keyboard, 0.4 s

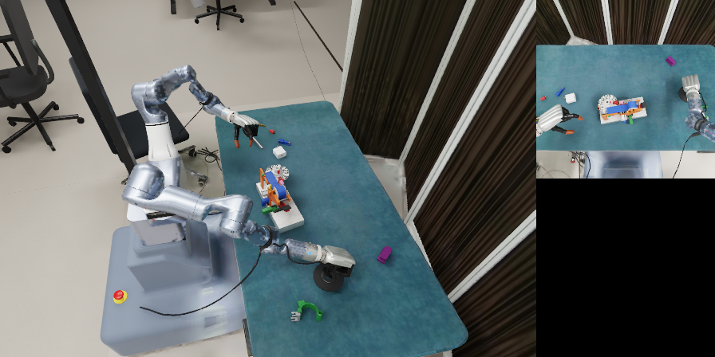R 234 1083 508, 0 100 0, 97 0 24, 41, tips -23 95 111, -39 129 134, -34 77 77, -48 82 64, -65 80 58. L -110 934 1024, -9 56 -83, 75 -51 -42, 66, tips -3 86 130, 11 139 149, 13 82 71, 32 78 72, 49 80 66. Camera 1142, -1 75 67, 100 1 0

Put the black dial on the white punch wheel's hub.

R> a13 r7 w9 i7 e1 j1 x41 L> d10 r1 s39 e1 z4
